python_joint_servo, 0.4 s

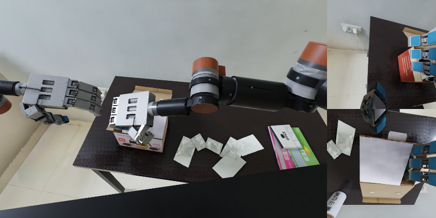R joints -16 100 10 -70 53 31 -6, 435 36 172, 22 -38 -90, -77 -63 8, 82, tips -101 -51 144, -127 -151 145, -97 -165 142, -70 -182 139. L joints -142 -59 -51 55 -128 -88 -70, 529 283 193, 36 3 -93, 35 -93 11, 83, tips -101 53 142, -125 156 144, -94 167 143, -62 176 139. Torso joints 505. Base. Head -8 52. Camera 129 -9 682, 61 -8 -79, -13 -99 0
right.servo_j([-0.285, 1.742, 0.169, -1.226, 0.926, 0.533, -0.099])
right.gripper.move(0.082)
right.move_thumb(-0.101, -0.051, 0.144)
right.move_index(-0.127, -0.151, 0.145)
right.move_middle(-0.097, -0.165, 0.142)
right.move_ring(-0.070, -0.182, 0.139)
left.servo_j([-2.475, -1.032, -0.891, 0.964, -2.227, -1.531, -1.216])
left.gripper.move(0.083)
left.move_thumb(-0.101, 0.053, 0.142)
left.move_index(-0.125, 0.156, 0.144)
left.move_middle(-0.094, 0.167, 0.143)
left.move_ring(-0.062, 0.176, 0.139)
torso.move(0.505)
base.move(0.000, 0.000, 0.000)
head.move(-0.139, 0.905)

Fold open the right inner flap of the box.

right.servo_j([-0.188, 1.675, 0.210, -1.354, 0.974, 0.625, -0.040])
right.move_index(-0.127, -0.152, 0.145)
left.gripper.move(0.084)
left.move_thumb(-0.101, 0.054, 0.142)
head.move(-0.137, 0.904)
